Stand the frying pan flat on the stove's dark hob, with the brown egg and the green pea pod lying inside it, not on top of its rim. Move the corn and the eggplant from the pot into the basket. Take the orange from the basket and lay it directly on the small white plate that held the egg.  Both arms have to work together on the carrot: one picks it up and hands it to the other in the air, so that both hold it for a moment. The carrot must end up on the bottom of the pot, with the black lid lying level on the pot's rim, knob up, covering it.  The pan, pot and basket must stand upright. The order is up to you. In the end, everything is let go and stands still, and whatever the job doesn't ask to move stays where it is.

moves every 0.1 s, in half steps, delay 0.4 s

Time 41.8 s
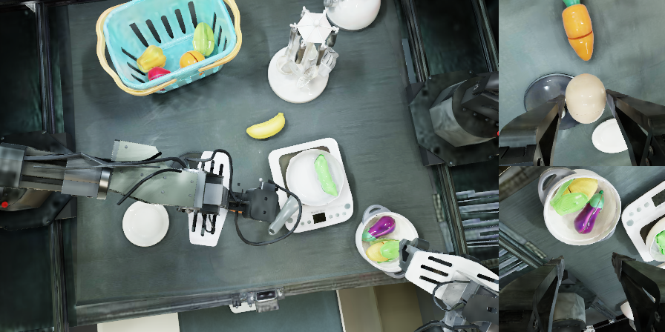C582 R572643234496597522408488537050 L490658257506600495486496401042

L639468542498500486490
L600488532498500486490
L563502522498500486490
L533492511500500488490
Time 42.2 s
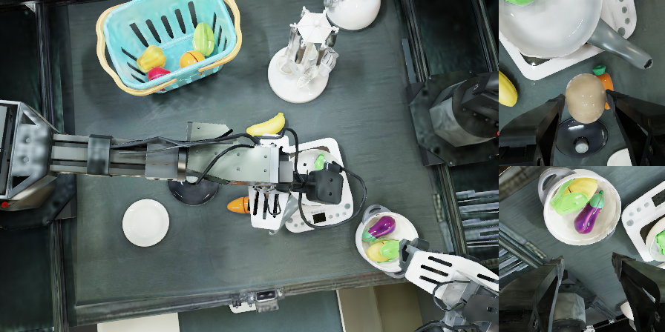C582 R572643234496597522408488537050 L515655263510599494486496401042

L521478507500500490490
L515468508500500490490
L513466508502500490490
L513466508502500490490
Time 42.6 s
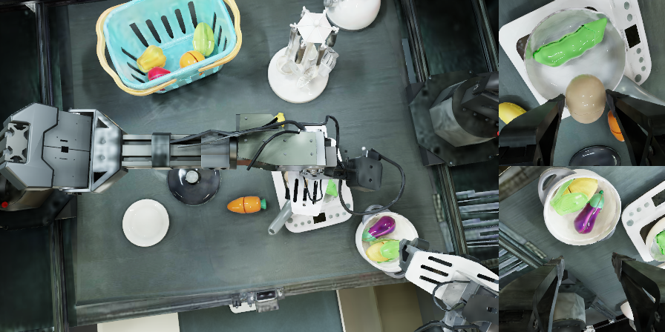C582 R572643234496597522408488537050 L527660266513599493486495401042

L511466508499500492490
L511466508499500492490
L507472507501500494490
L504478503
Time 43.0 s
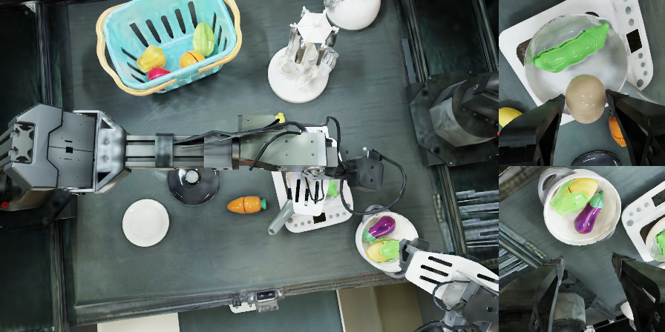C582 R572643234496597522408488537050 L528660266514599493486495401042

L504482501
L502490500
hold
hold
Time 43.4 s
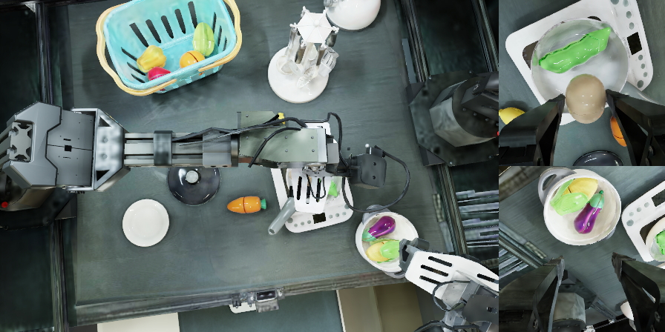C582 R572643234496597522408488537050 L529657267516599493486496401042

hold
hold
hold
hold
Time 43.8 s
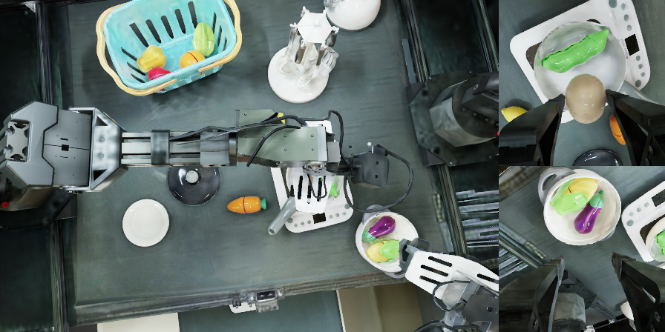C582 R572643234496597522408488537050 L529656267517598494486496401042

hold
L498522498498498500490
L499544496496496501490
L499554496
L497560495497496504490
L495562495497498506490
L493562491497498506490
L494540499
L495520503499498504490
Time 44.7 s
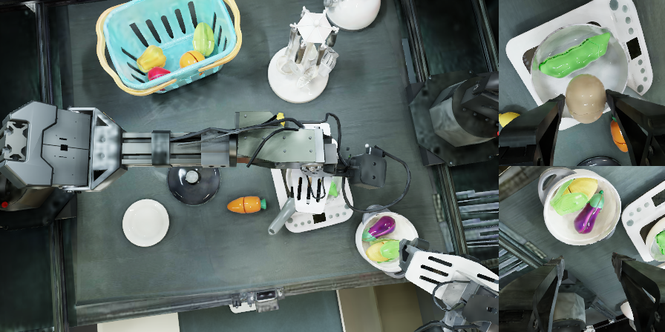C582 R572643234496597522408488537050 L530660266519598493486495401042

L495516503
L497518504
L496518499499498504514
L496520499499498504508
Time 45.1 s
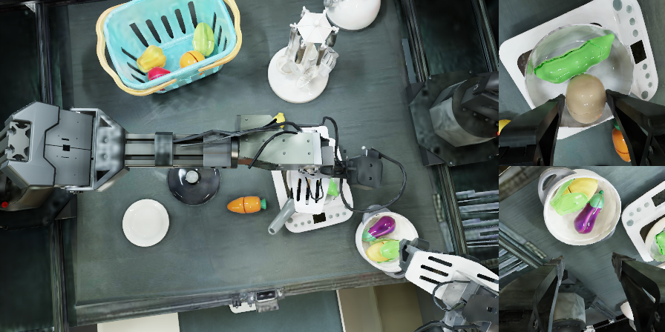C582 R572643234496597522408488537050 L530663266519598492487495401042

L497518504500498502506
L496520499
L496518501
L494516501
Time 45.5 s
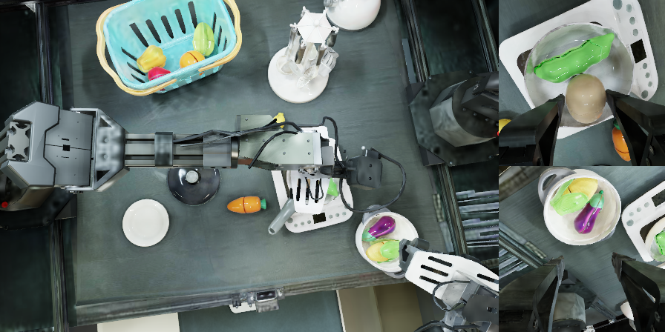C582 R572643234496597522408488537050 L530663266519598492487495401050

L496512501
L498508502
L498506502
hold
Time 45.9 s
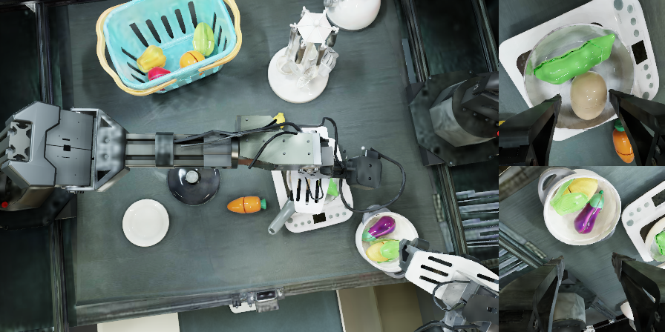C582 R572643234496597522408488537050 L530664266519598492487495401050

hold
hold
hold
L500472502
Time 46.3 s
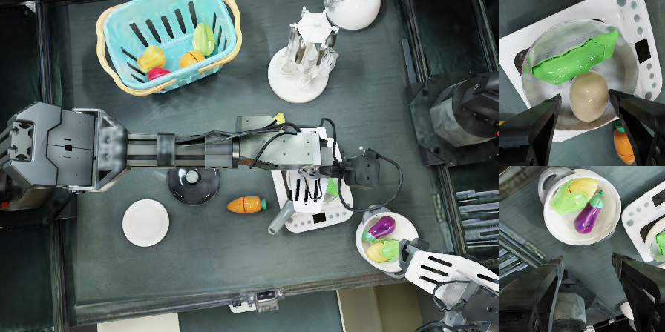C582 R572643234496597522408488537050 L530665266518598492487494401050

L501442508500500498500
L496414516501512496500
L495392521501524492500
L462400553503540492500
L429416580503548492500
L407434605503550494500
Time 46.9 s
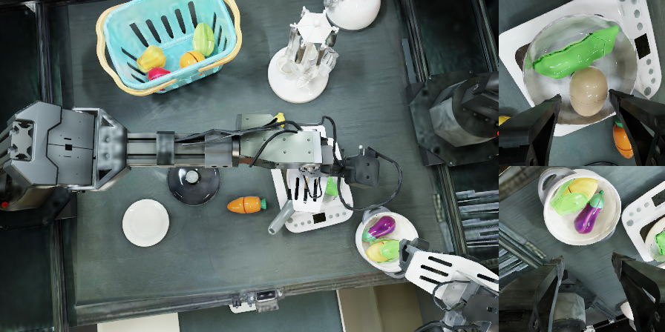C582 R572643234496597522408488537050 L528662267515599492486494401050

L401448616505550495500
L400456614503554494506
L399458606503556494506
L399460604501556492506
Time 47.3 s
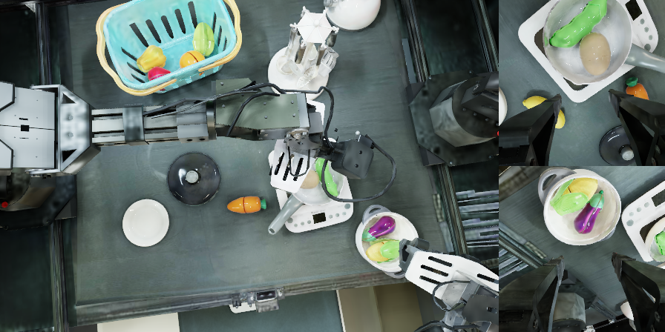C582 R572643234496597522408488537050 L518650279515598489458496409050

L399460604501556494500
L397462606501556494500
L397462604501556494500
L397466604501556492505
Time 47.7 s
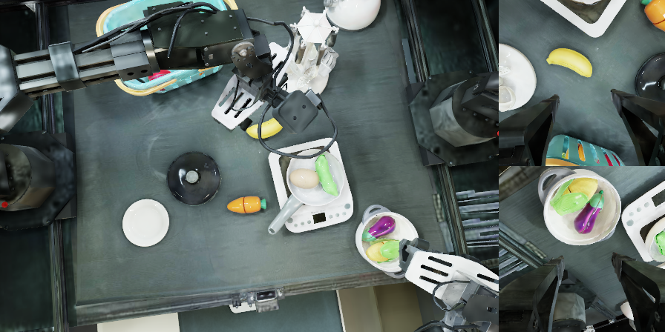C582 R572643234496597522408488537050 L500644300514598487428500430056

L397468602501558492505
L407508589499552494500
L420548575499546496500
L456592536498526498500
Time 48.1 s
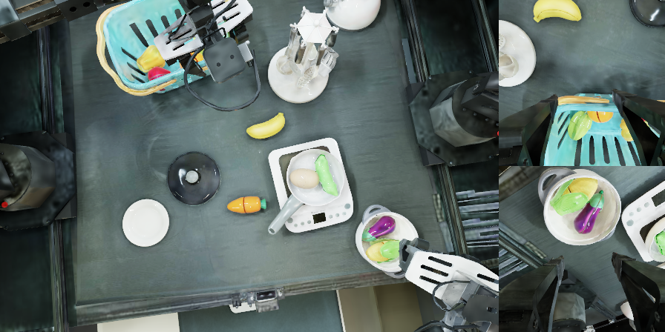C582 R572643234496597522408488537050 L483638320513598484408505461059

L485624504496512499500
L502612484496506501500
L505590483
L507552483
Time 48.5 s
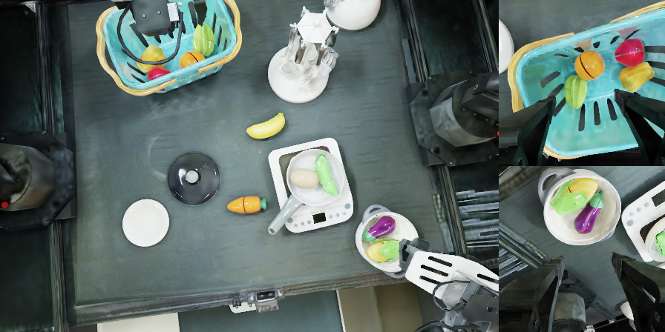C582 R572643234496597522408488537050 L468643336512598482401509487061

L507528483
L504514484
L504510484
L502510486
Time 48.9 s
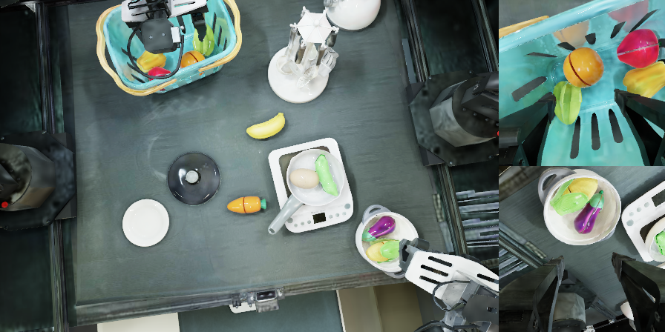C582 R572643234496597522408488537050 L468658335512598482401510488061

L504508486
L504506488
L501504492
L499504494
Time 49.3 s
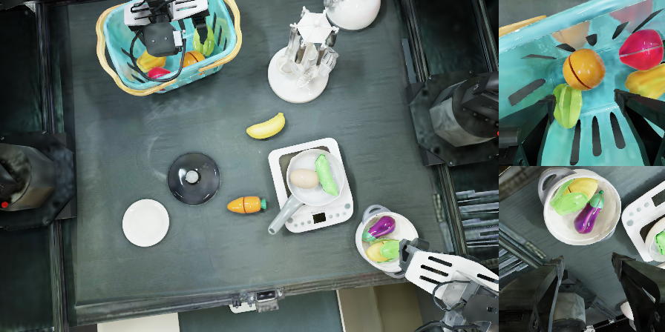C582 R572643234496597522408488537050 L468659335511598482401509488061

hold
hold
hold
L503514496502496500500
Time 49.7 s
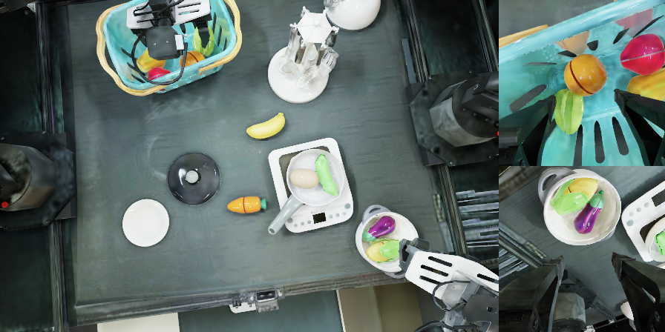C582 R572643234496597522408488537050 L469660334511597480401509490061

L503530490502494500500
L506536489504494501500
L505538491504494501500
L505538495
L503536494
L503534494
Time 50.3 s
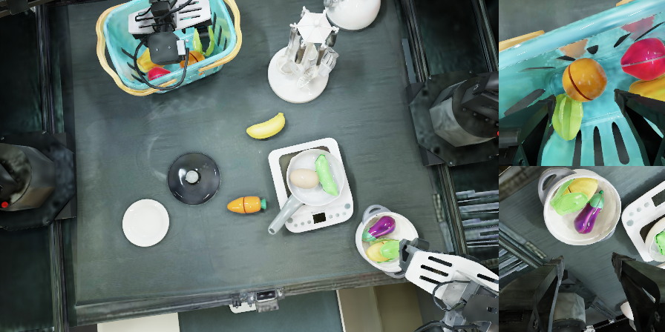C582 R572643234496597522408488537050 L469664332511598481401509488061

L505532495
L502522498
L503510496
hold
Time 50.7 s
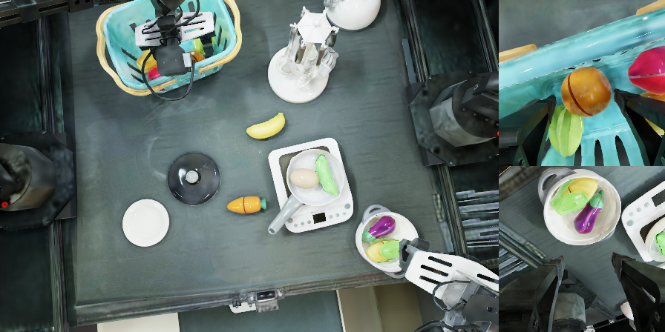C582 R572643234496597522408488537050 L469670331511598482401509487061

hold
hold
hold
L500500500500500500460
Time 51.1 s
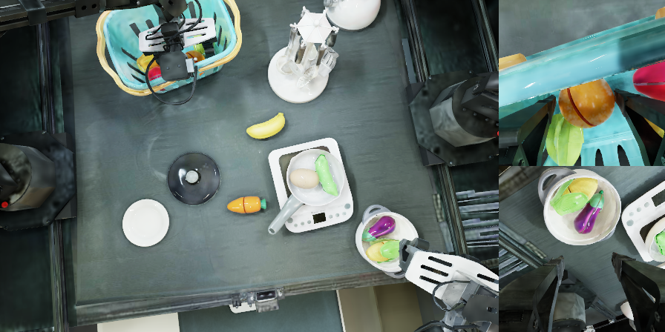C582 R572643234496597522408488537050 L470673330511598482401508487061

L500500500500500500460
L500500502500500500460
L500500502500500500460
L500500500500500500460
hold
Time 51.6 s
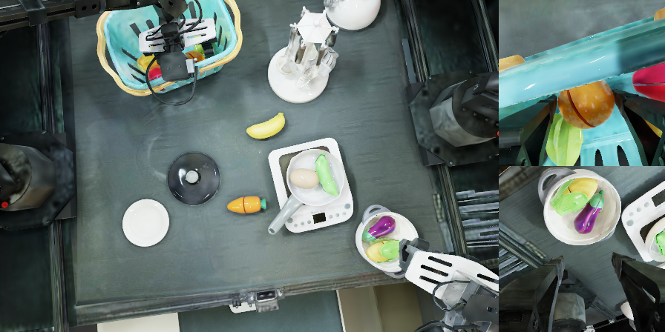C582 R572643234496597522408488537050 L470673330511598482401508486058

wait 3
R501520506 L500466510502498498490
R500536512 L503432521505498495490
R500564524 L503398523505498495490
R499584532 L501378522507498495490
R499580530 L495356521507498497490
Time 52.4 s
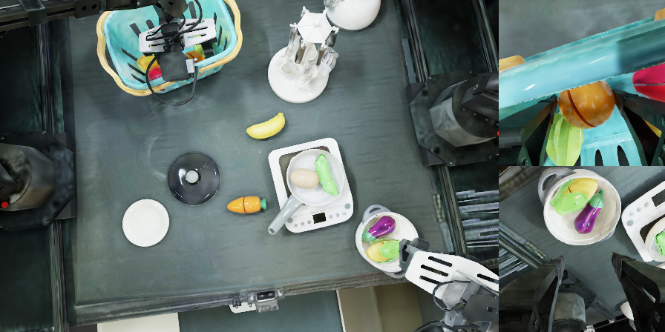C582 R572644234496597522408488537050 L470673330510598482401508486058

R500568526 L493340517507498497490
R502542516 L489340494506500499490
R500522510 L486348474506500501490
R501512506 L475404425504502503490
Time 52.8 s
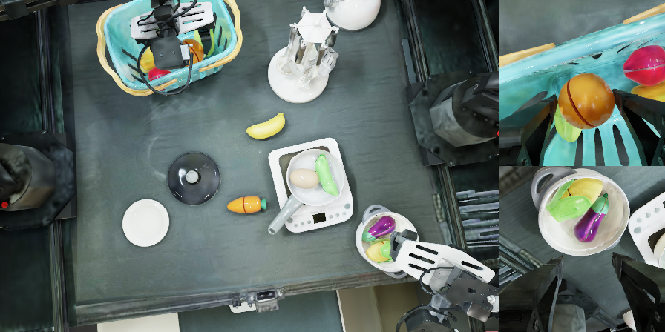C582 R572655237496598521408488536050 L470656331511598483401509487058

R501510506 L469460384
R503512509 L463504359504504503490
R501510506 L461526356
R501506504 L461534358504502503490
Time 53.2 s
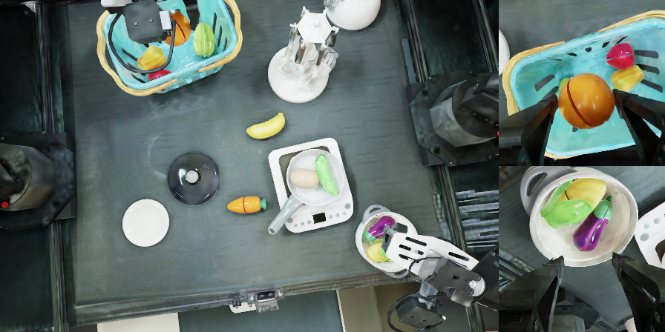C582 R572659239496598521408488536050 L466633327509598484401507485058

R501504504 L461536360
L461536360504502503490
L460536362
L461536360
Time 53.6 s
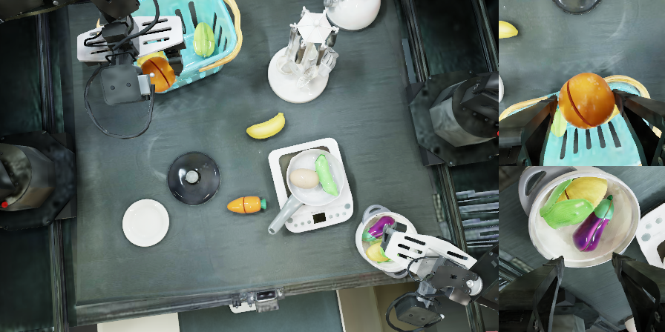C582 R572660239496598522408488536050 L460636301507599485401505486058

L460538362504502503490
L460540362
L462544363
L467566384504504503490
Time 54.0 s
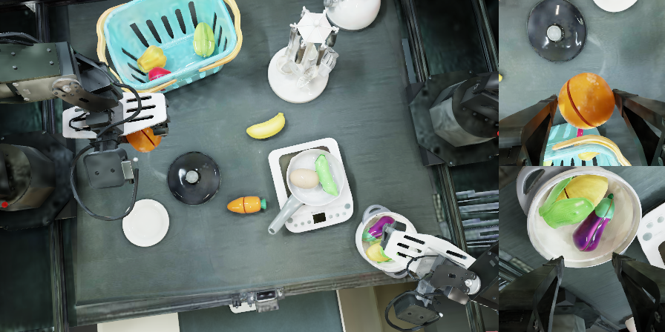C582 R573660239496597522408488537050 L453642275506599486401504486058

L474584403
L488584446
L496574475
L501546496
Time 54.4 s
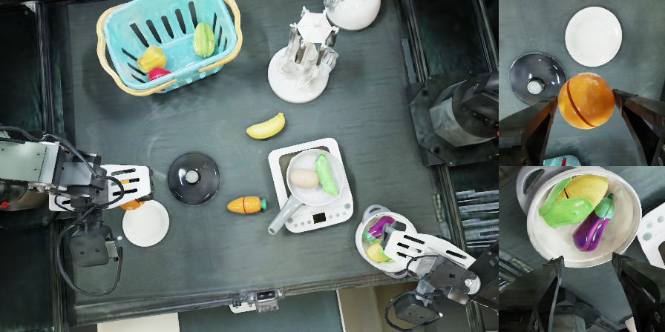C582 R573660240496597522408488537050 L446650251505599488401503487058

L500524500
L500510502
L500506502
L500504502
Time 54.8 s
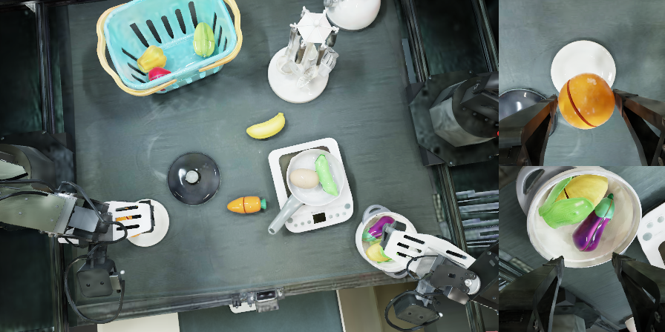C582 R573660240496597522408488537050 L444662244505599489401503488058

L500504500
hold
hold
hold
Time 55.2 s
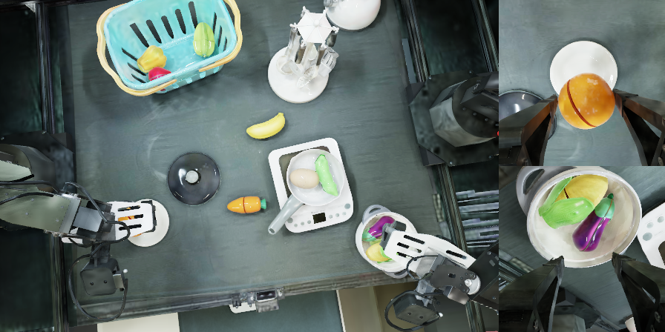C582 R573660240496597522408488537050 L444663244504599489401503488058

hold
L500516498
L501534494502498500490
L501542494
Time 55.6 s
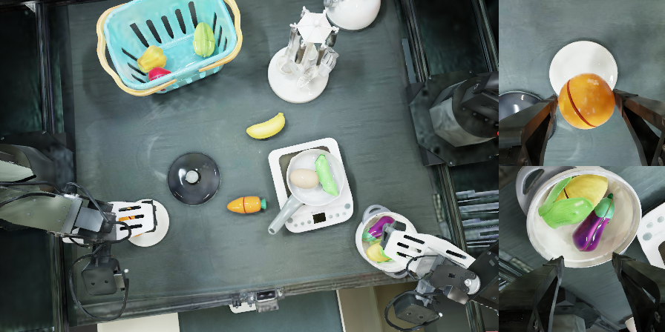C582 R572660240496597522408488537050 L444663244504599489401503488058

L503542494
L501536496
L501532496
L498520498
L500510500
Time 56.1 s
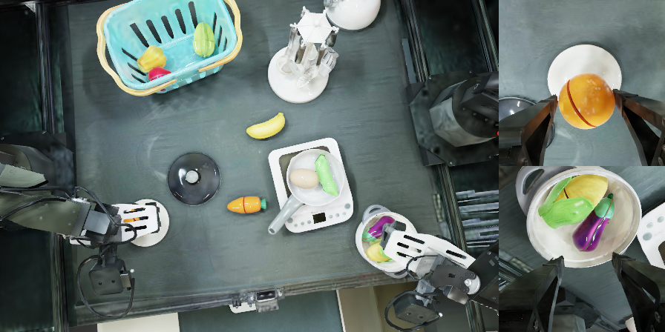C582 R572660240496597522408488537050 L445669243504599490401503487058

L498504500
hold
L498502500502500500514
L498502500502500500506
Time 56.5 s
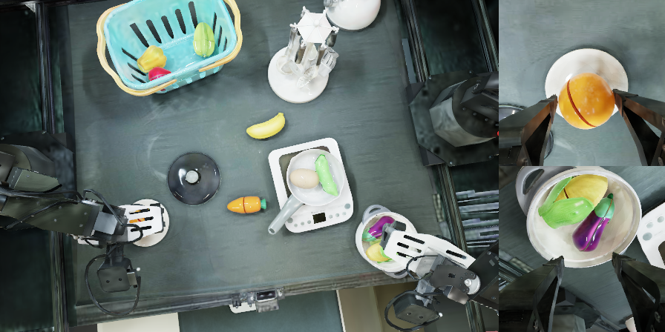C582 R572660240496597522408488537050 L445673243504599490401503486058

L500502500500502500505
hold
hold
hold
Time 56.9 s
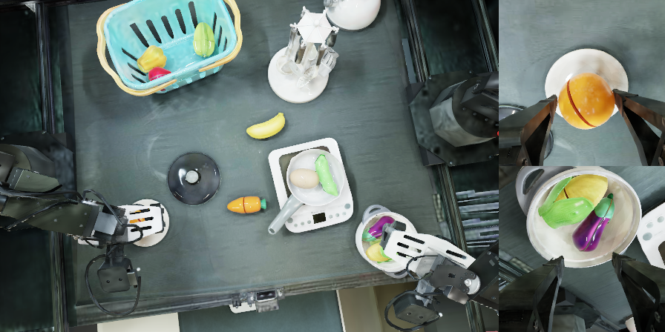C582 R572660240496597522408488537050 L445673243504599490401503486062

hold
hold
hold
R500518502506496499500 L506470501501498496500
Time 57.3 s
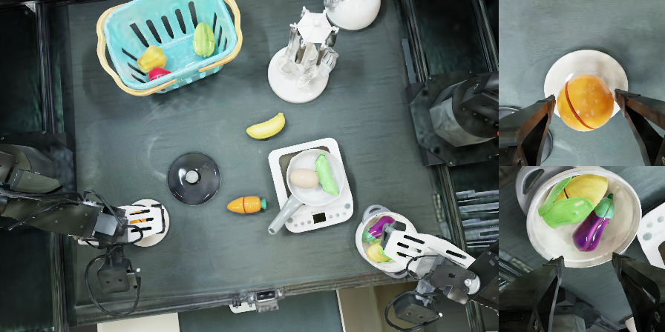C582 R572660240496597522408488537050 L445673243504599490401503487062

R497538506510492498500 L514442500499498494500
R494548511510494498500 L514420500505490495500
R494546513508496499500 L512410498513484496500
R496542514 L514416500533466497500
R498540516 L518422503549450497500
R498538516 L552436518560444491500
R500538516 L584444533565442486500
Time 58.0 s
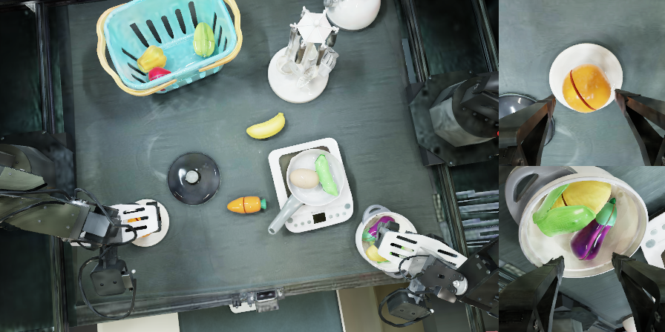C582 R572666241496596526407487534050 L445663244505600494402503481062

R500526510 L610456547566442478500
R501514508 L621464553565442472500
R501506506 L624466549564446463494
R501506508 L624468547567448458494
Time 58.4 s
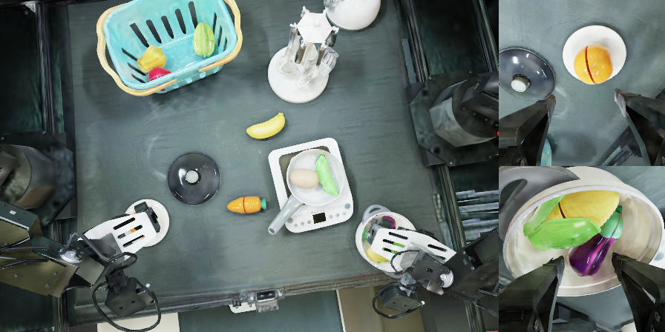C582 R571673242496596527406487532050 L451653247502596529414517451062

R501506506 L622466549568452452494
R501506506 L626462552567456446500
R501504504 L614460548561464445500
L604460544557470446500
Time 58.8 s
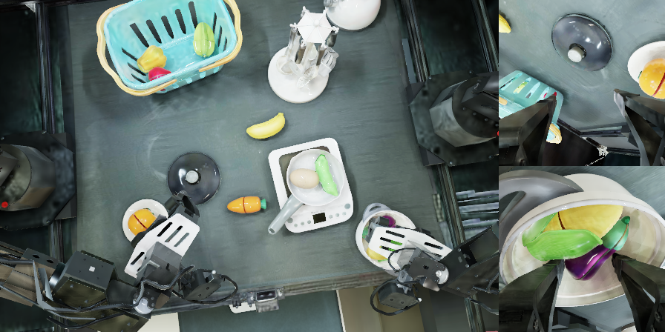C582 R571674242496596527406487532050 L471650255501576565441553439057

L580464534543480456500
L559466525532486464500
L536470516518492476500
L521472507509496483500
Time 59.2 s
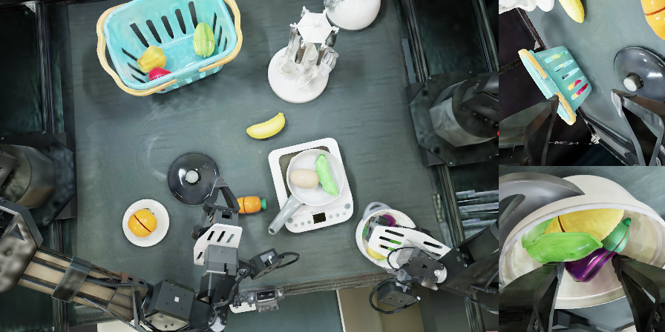C582 R571674243496596528406487533050 L490647263501546589473586456055

L511474506504498486500
L509474505502498488500
L508476503500498490500
L508476503502498490500
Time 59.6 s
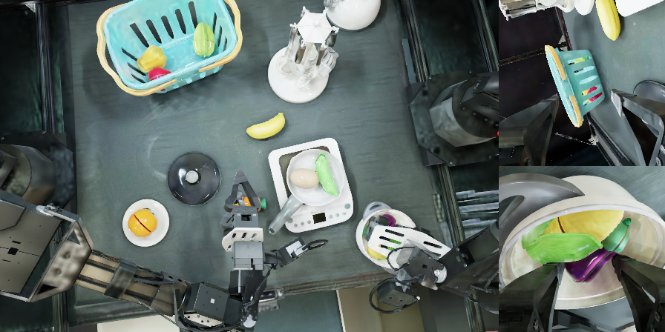C582 R571674243496596528406487533050 L496646265501534594485593467055

L505480505501500492500
L504484503501500494500
L502490502
L502490502
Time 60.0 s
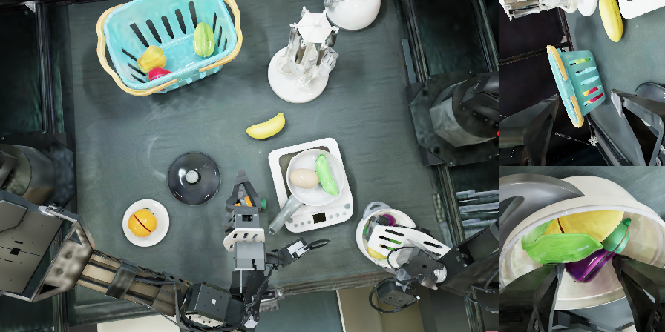C582 R571674243496596528406487533050 L497645265501533594487593467055

L500492500
L500494500
hold
hold
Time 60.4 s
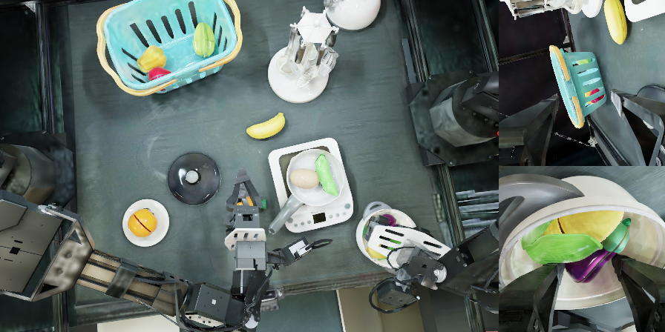C582 R571674243496596528406487533050 L497644266502533595488594468055

hold
hold
R500500500500500500460
R500500500500500500460
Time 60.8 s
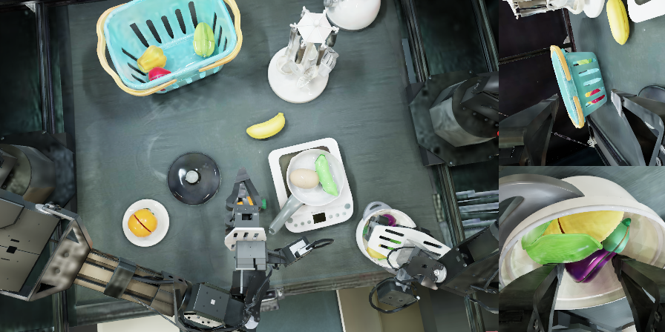C582 R571674243496596528406487533050 L497643266502533594489594467055

R498498498498500500460
R498500500500500500460
R500500500500500500460
R500500500500500500460
R498498498498500500460
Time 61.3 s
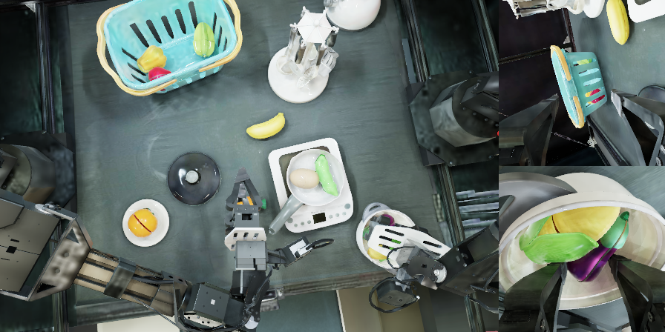C582 R571674243496596528407486533041 L497643266502533594489594467055

R498498498
R498500500
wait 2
R500470488498498502506 L503500480498496500500
R497438477493498503500 L504498458498494500500
R495406477486504502500 L507500444498492502500
R493388477475508502500 L506508436497494504500
R484378498456518497500 L503510452
R475370518441526491500 L500512474
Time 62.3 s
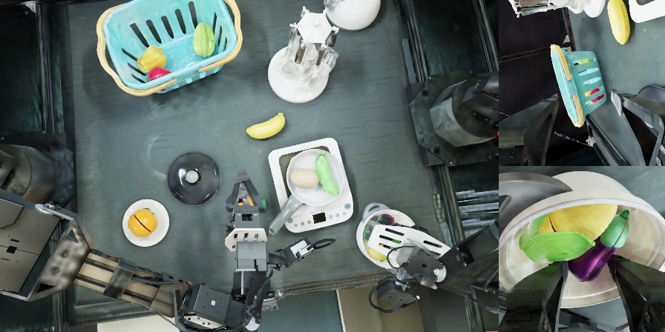C582 R571671243496596528407487534040 L498641265500534594492594466055

R440408560437532488500 L500514488
R418452589441530487500 L499514492
R396486599442534481500 L501512492
R387498592441534479500 L501512494
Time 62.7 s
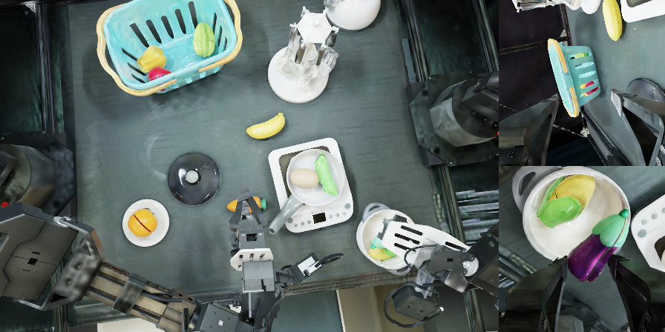C582 R569652242500600505409498542040 L498640257497535594493593465055

R376504572439534473500 L501508494
R363500552437530472500 L501506496
R350494526439526474500 L499502496
R342492514443522475500 L499500496
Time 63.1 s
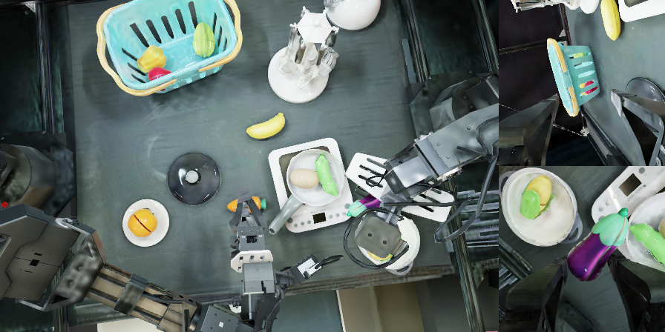C582 R553647259509595469419524553040 L498641257496535594492593465055

R351490497449516476500
R358488490453514479500
R391488487464510484500
R419486490473506490500
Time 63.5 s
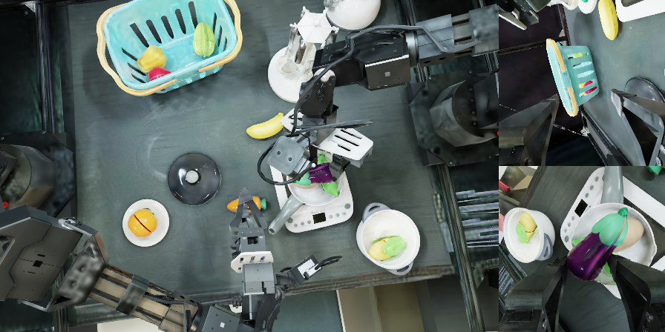C582 R528648267516576437436556552040 L498642257497535594492593465055

R453482491484502496500
R476482496492502501500
R488482496
R490484498
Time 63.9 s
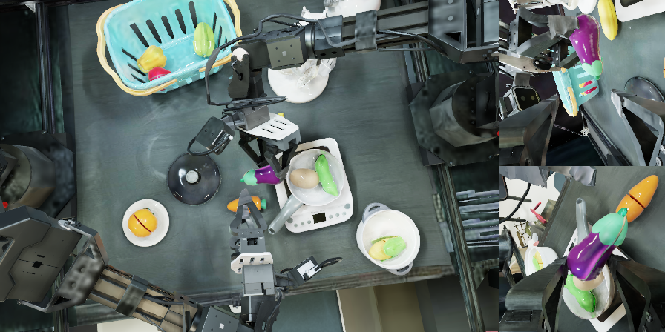C582 R509649265519559421448574542040 L498642256497535594492593465055

R492484499
R492484499
R494488499
R496490499
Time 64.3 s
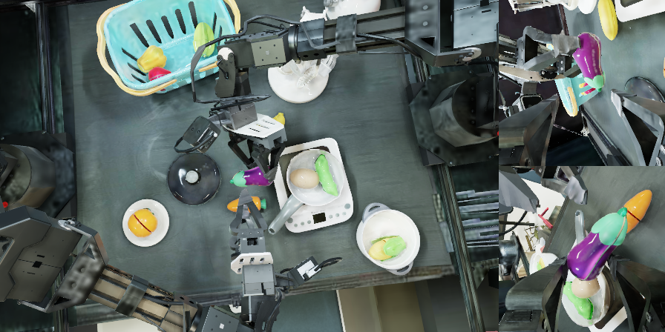C582 R507649265519556420449576541040 L498642256497535594492593465055

R498494500
hold
hold
hold
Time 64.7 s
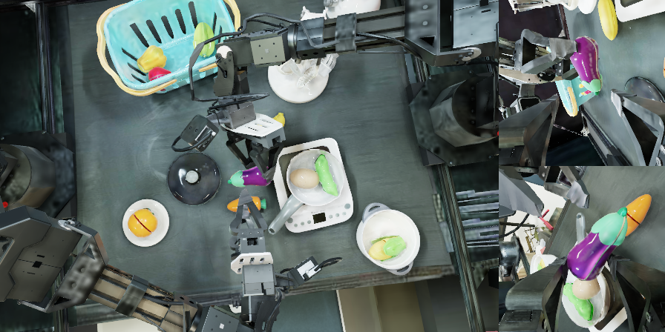C582 R506647265518556419448575540040 L498642256497535594492593465055

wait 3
L494496511501512504500
L489492521503524509500
L487490532506538511500
L484492538512546514500
L489496545511534510500
L496502552505518505500
